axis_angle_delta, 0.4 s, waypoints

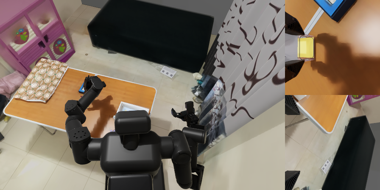R 374 -336 201, 79 19 -58, 25 -97 2, 108. L 499 398 67, -21 35 -91, -85 -52 0, 55. Camera -190 -34 1293, 52 -2 -85, -1 -100 2

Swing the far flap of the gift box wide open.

left position: 0.0 0.0 0.0; rotation: 0.88 0.46 -0.12 1.7; gripper: 6.8
